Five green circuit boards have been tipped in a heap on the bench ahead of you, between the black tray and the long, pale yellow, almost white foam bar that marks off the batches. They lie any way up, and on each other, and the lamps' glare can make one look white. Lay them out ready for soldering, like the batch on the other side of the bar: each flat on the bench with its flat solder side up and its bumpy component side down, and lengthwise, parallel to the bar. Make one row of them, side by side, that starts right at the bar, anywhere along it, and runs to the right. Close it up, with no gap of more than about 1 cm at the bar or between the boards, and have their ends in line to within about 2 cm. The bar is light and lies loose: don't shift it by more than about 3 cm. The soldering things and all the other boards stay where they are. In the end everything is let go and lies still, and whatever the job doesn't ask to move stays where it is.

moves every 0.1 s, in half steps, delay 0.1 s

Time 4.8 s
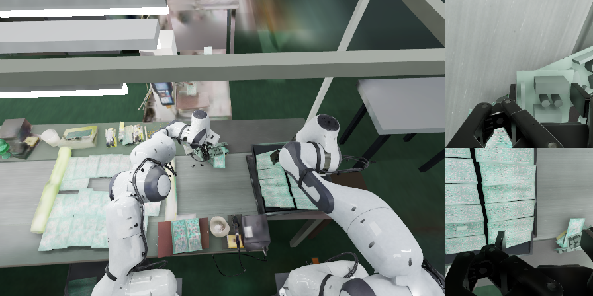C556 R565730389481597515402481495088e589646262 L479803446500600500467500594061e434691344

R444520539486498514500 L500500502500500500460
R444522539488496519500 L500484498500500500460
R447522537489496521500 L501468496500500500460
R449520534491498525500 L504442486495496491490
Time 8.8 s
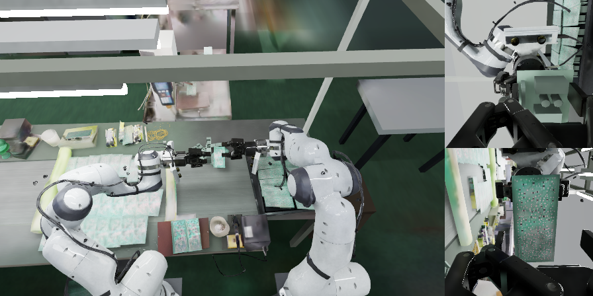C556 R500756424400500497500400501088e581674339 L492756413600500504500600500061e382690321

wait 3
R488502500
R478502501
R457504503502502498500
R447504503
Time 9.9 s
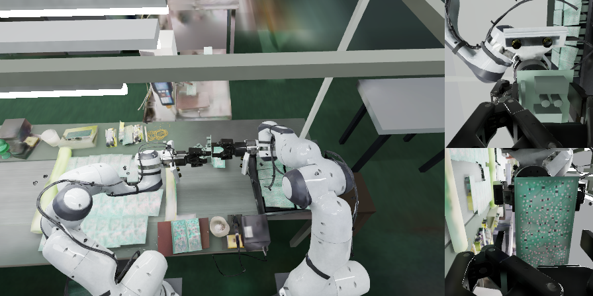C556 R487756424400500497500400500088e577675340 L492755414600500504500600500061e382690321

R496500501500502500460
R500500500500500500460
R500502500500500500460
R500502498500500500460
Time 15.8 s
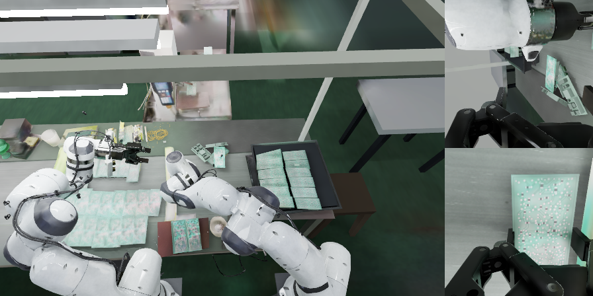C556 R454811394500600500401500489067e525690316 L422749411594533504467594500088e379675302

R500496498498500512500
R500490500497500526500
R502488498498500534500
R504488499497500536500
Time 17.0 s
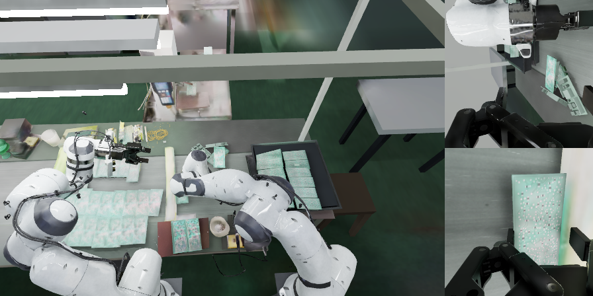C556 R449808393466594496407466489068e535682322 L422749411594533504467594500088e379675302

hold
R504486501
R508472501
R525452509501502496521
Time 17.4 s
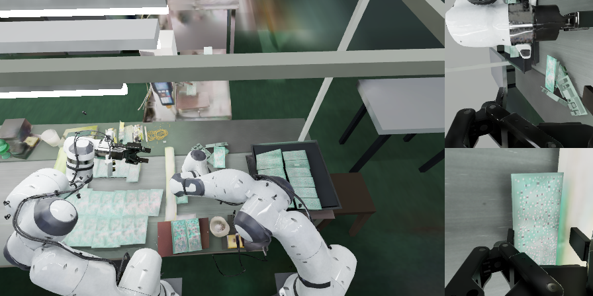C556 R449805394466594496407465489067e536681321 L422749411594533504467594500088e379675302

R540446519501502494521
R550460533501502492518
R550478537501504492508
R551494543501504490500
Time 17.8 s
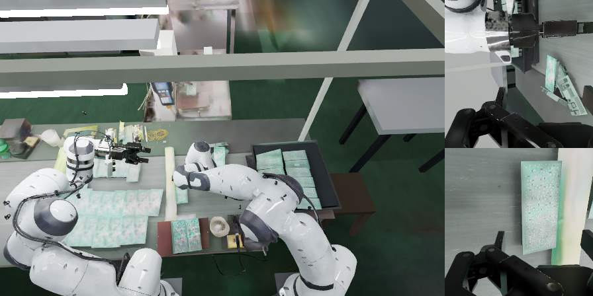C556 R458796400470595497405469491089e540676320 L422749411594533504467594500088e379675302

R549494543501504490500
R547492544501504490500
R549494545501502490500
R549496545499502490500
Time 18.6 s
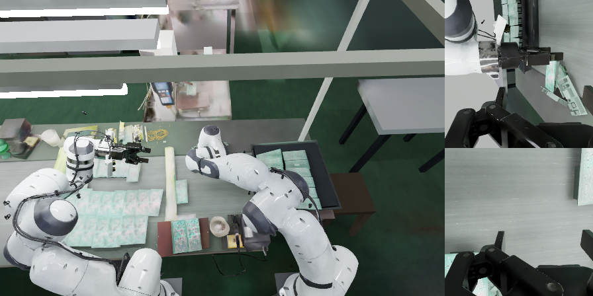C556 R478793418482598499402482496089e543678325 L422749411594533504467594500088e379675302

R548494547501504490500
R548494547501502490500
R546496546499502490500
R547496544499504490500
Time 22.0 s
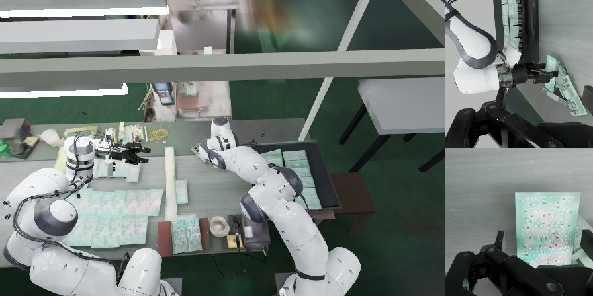C556 R501807439498600500400498501089e544694338 L422749411594533504467594500088e379675302

R498502500500500502460
R498500500500500502460
R496500499500500502460
R498500500500500502460
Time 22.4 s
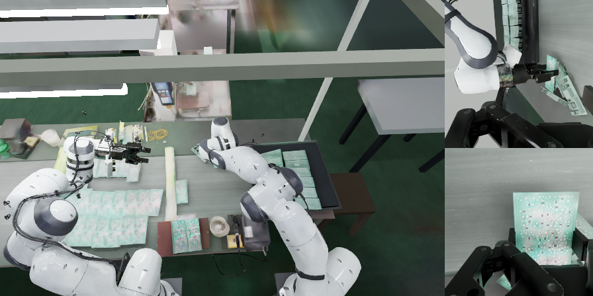C556 R501807439498600500400498501060e544694338 L422749411594533504467594500088e379675302

R500500500500500500460
R500484498500500500460
R501470496500500500460
R492448481
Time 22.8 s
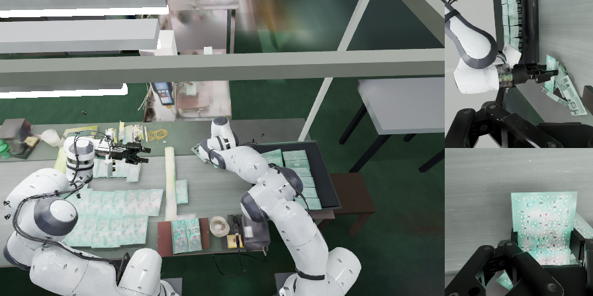C556 R500805440497600500400497501060e544691337 L422749411594533504467594500088e379675302

R486438466500498500490
R476458451500496498490
R473482444
R469504446502498496490
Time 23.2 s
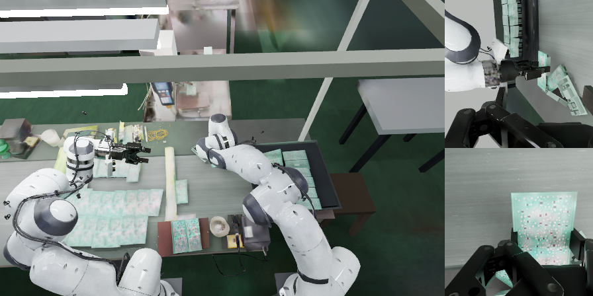C556 R497796432497600499400497499060e544684332 L422749411594533504467594500088e379675302

R468506448502496498490
R469502446
R470502448500498498490
R469504446
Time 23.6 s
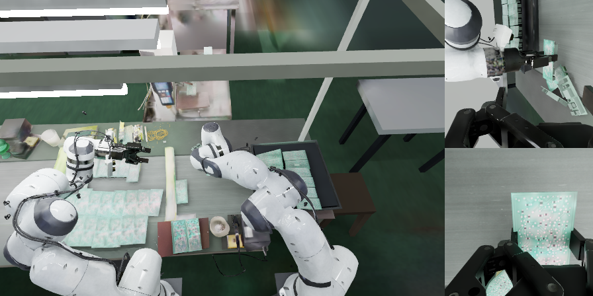C556 R489797420498600500400498496060e542679326 L422749411594533504467594500088e379675302

R467506445502496498490
R469504446
R470504448500498498490
R469504446500496498490
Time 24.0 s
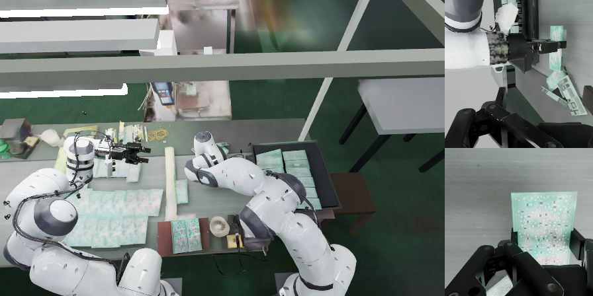C556 R482799408499600500400499494060e540676321 L422749411594533504467594500088e379675302

R467504447
R468504448502498500490
R472504454502496498490
R482502469
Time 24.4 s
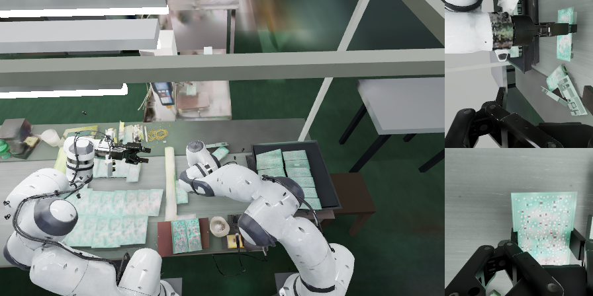C556 R475800397499600500400499490060e538675317 L422749411594533504467594500088e379675302

R489510478
R492514485
R490518483
R488514486
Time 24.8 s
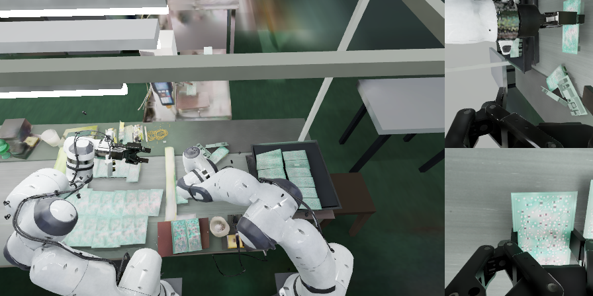C556 R472803393500600500400500490060e537675315 L422749411594533504467594500088e379675302

R493510491500498500490
R496510498
R500512500
R498514502
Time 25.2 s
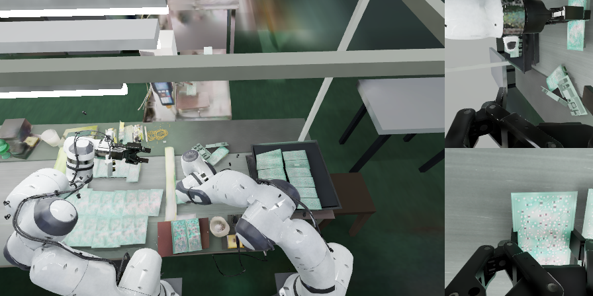C556 R472806392500600500401500489060e536676315 L422749411594533504467594500088e379675302

R498514502
R498508500
R498504500
hold
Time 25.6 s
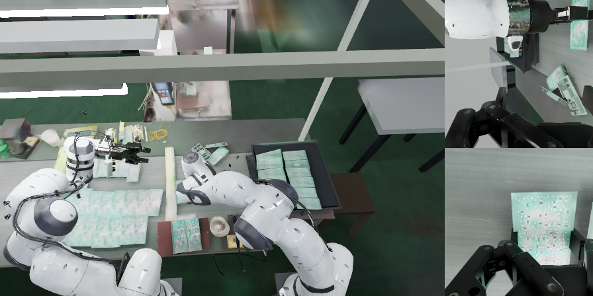C556 R472808392500600500401500489060e535677316 L422749411594533504467594500088e379675302

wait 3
R496502501
R494506501
R490516501500502500490
R488522498
R490518501
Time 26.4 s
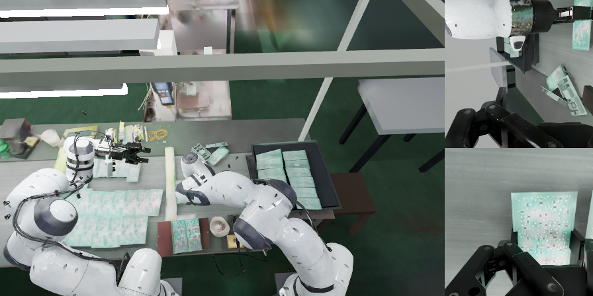C556 R470810391500600500401500490060e534678316 L422749411594533504467594500088e379675302

R492510501
R496502501500502500514
R498502500500502500506
R500502498500502498506
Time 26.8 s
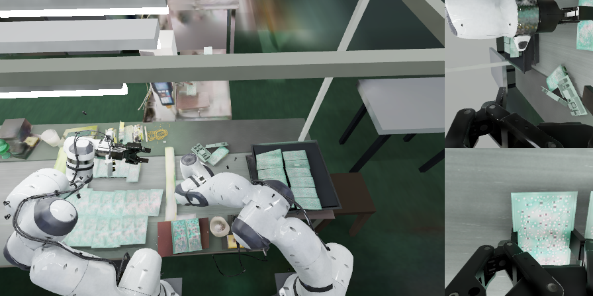C556 R469812391500600500400500490064e533680317 L422749411594533504467594500088e379675302

hold
R499500504499500504500
R501498510498500512500
R500494516497500524500
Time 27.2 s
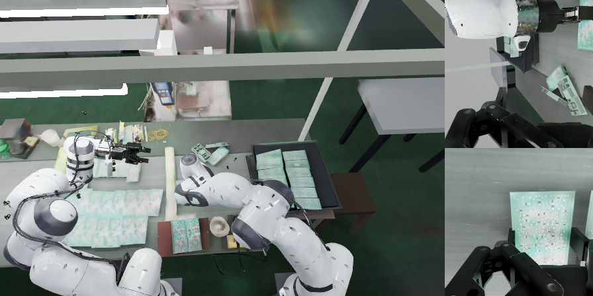C556 R469812392498600500400498491066e534680317 L422749411594533504467594500088e379675302

R502490518496500532500
R494490513497500526500
R489494507498500518500
R476498495499500508500 L509506505503502506460
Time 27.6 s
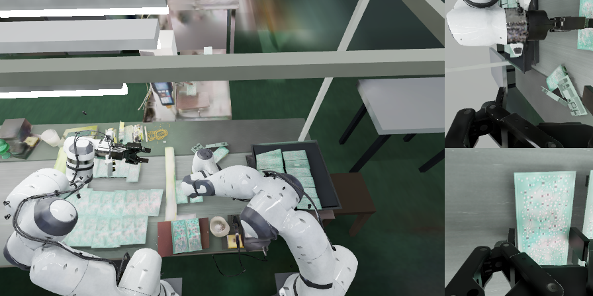C556 R469810396480598498402480492066e540678322 L422749411594533504467594500088e380675302

R478502495 L519512511508506513460
R486504498 L536520519513512524464
R488502498 L543524524516516528474
R494502497 L545526526518518531483
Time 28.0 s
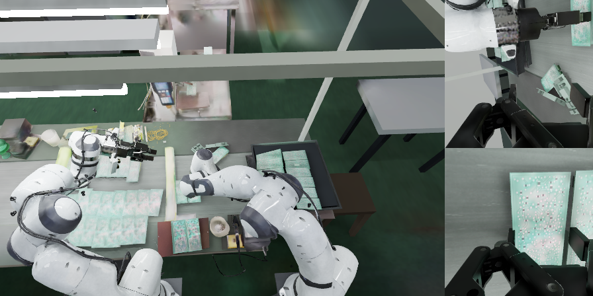C556 R465810396477597498403477491066e540678323 L428753414589546499454588511056e383673305

L543528526518516529493
R504486499 L541528525518516529500
R508470499 L541528524520516531500
R526450501500500500523 L539524523518516529500
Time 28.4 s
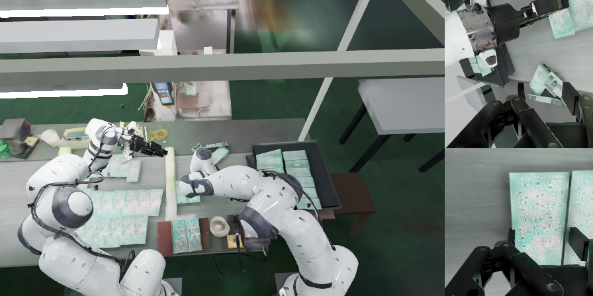C556 R465807396477597498403477491066e541676322 L437758420577564497440574530048e390670310

R542444501500500502523 L536522521517514526500
R540458503500500502520 L524518515512510518500
R542470501499500506510 L526522516513512522500
R546478504499500508500 L534526520517516526500
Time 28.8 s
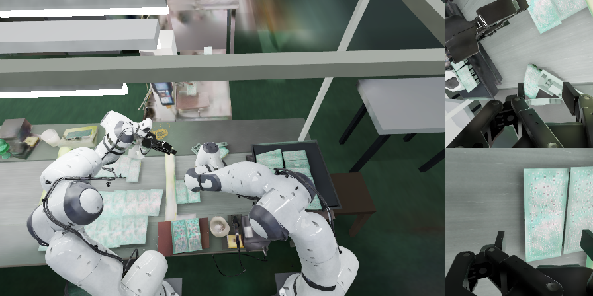C556 R472797397475597498404475492088e548669320 L444762424565576497433560544048e397668314

R563476508499500510500 L547526526518516533500
R565472508499500510500 L547528526518514531500
R560478506499500510500 L535528525520516531500
R560480506499500510500 L535528527520516529500
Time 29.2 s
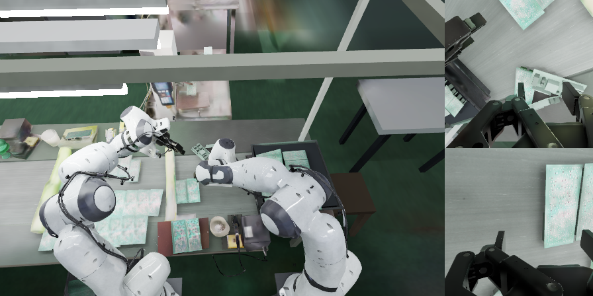C556 R484793399469595498405469492088e555664319 L453767429549587501429540558048e404666317

R560478508499500510500 L541526527518516531500
R560476508499500510500 L541526527518516531500
R560478506499500510500 L539526527520516531500
R560478506499500510500 L537526529520516531500
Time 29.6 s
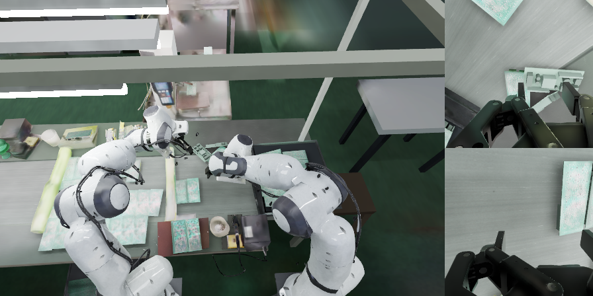C556 R498787402462592498408462493088e564659317 L463773435528595510432512573048e415666322

R560478506499500510500 L539526527520516531500
R558476507499500510500 L541522529520516529500
R558478507498502512500 L539522529520514529500
R560478508498502512500 L536524531520514531500
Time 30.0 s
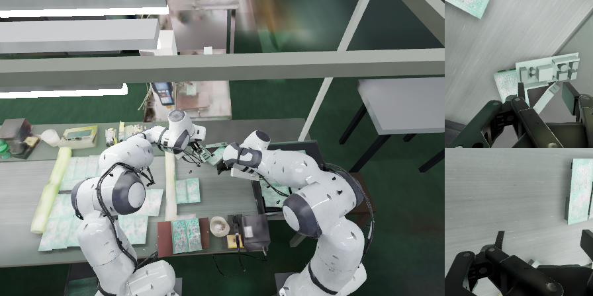C556 R511783405455589497411455494088e570656315 L472778440509597521442488581048e425668326

R562478506499500510500 L542526532520516531500
R560476506499500508500 L544524532520516529500
R558476507499500510500 L540522533520516529500
R560478508499500510500 L538522533520516529500
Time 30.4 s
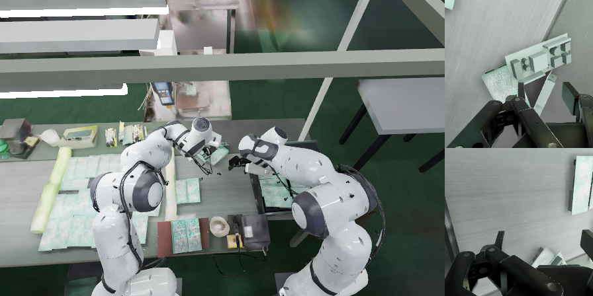C556 R524778407449586497414449495088e576654313 L481783446492594535458465584048e436671331

R561478508499500510500 L542522534520516529500
R554480507499500510500 L539520529519514527500
R532486504499500506500 L523512521514508518500
R526490503499500504500 L516508518510508513500
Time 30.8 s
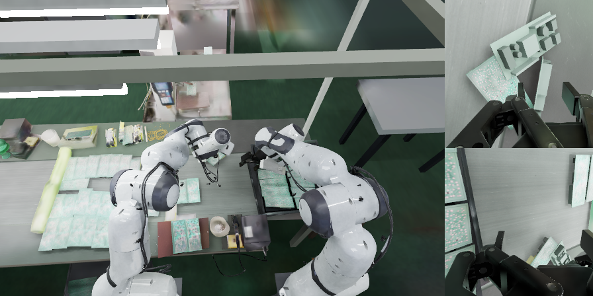C556 R534774409444583497417444495088e580653312 L489787450481587546473450583048e445676334

R524490503499500504500 L512506518510508513500
R530488504 L520510517510508513500
R526490503499500506500 L521508513509506511500
R514494500 L511504511507504507500
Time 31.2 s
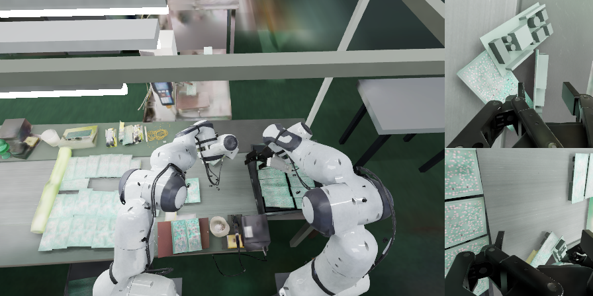C556 R540772410442581497419442495088e582653312 L493790453475581553484442580048e450679335

R510496499 L503504510505502505500
R512494500 L505508511503502504500
R512494500500500502500 L507506511503502504500
R516494500 L505506511503502504500
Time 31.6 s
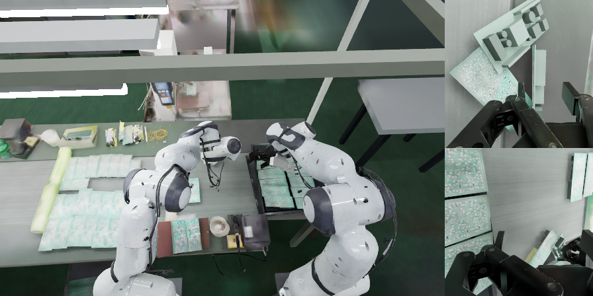C556 R543771411441581498420441495088e583653312 L494791455473579556488440579048e452681336

R512496500499500504500 L503504508
R504498501 L501502506
hold
hold
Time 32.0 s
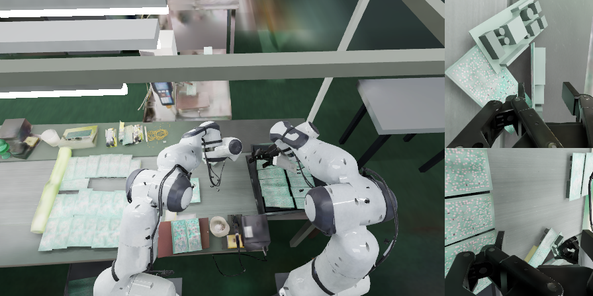C556 R544770411440580498421440495088e584653312 L494792456473578557489439579048e453683337

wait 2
L497508508504502501500
L492518513506502501500
L489536525508502499500
L488544533506502497500
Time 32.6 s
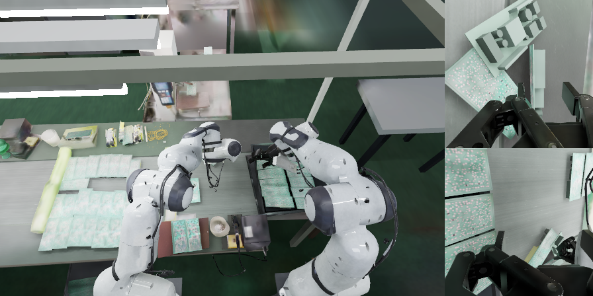C556 R544770411440580497421439495088e583653312 L493796458473576559490436577048e454685339

L488540533
L490532529
L495514520
L498510512
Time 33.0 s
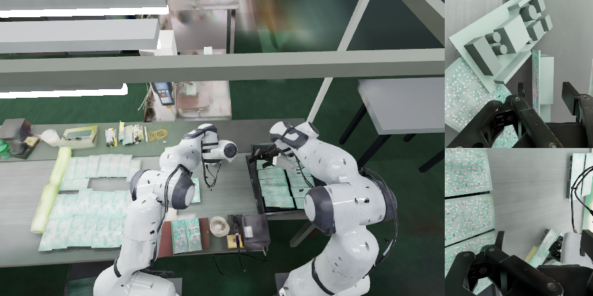C556 R544770411440580497421439495088e583653312 L491802463474575561490435576048e454691342

L499504504500500500460
L500502502500500500460
L500500500500500500460
L500500500500500500465
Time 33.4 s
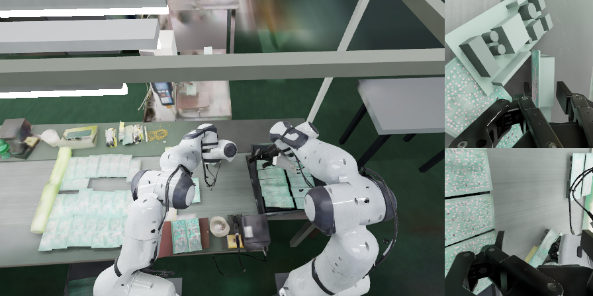C556 R544770411440580497421439495088e583653312 L491803464474575561490435575026e454693343

L500500500500500500475
L500500500500500500482
L501484496500500500482
L501468490500500500482
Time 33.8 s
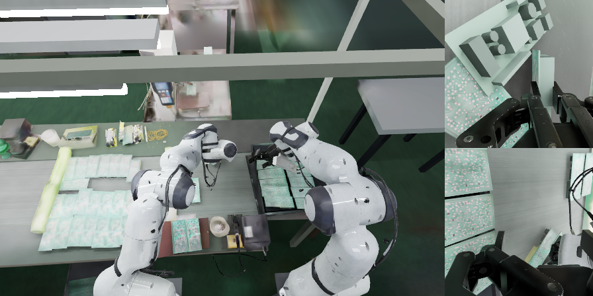C556 R544770411440580497421439495088e583653312 L491803464474575561490435575019e453691342

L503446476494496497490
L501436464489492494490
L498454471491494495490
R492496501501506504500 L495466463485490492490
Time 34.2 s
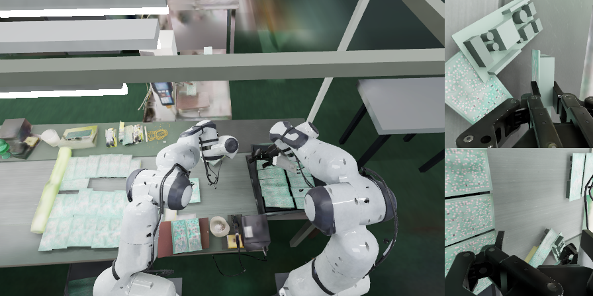C556 R544770411440580497421439495088e583653312 L491791460474578557485438577013e451684338

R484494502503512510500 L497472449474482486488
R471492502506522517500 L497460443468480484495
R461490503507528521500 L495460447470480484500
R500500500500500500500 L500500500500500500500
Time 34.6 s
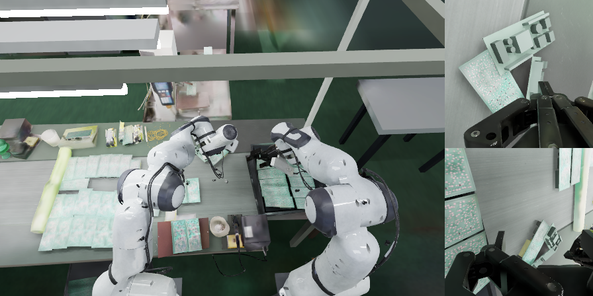C556 R539769412431572509428430505088e583652311 L490784450476590537468456584001e448678335

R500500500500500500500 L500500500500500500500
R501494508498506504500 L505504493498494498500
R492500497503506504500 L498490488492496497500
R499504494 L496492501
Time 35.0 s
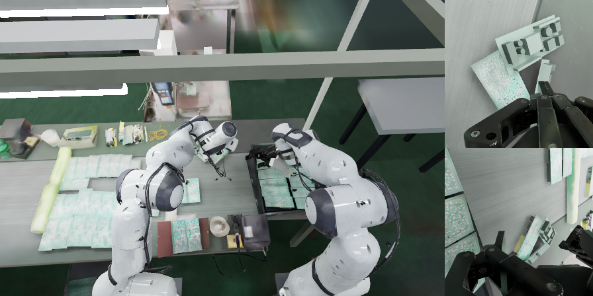C556 R539769412431572509429430505088e583652310 L490784451476589538467456584001e447677335

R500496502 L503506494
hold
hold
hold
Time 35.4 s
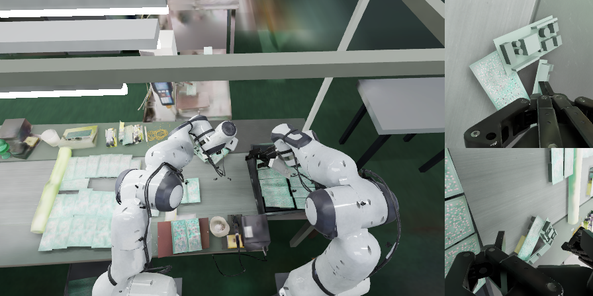C556 R539769412431572509428430505088e583652310 L490784450476590537467456584001e447677335

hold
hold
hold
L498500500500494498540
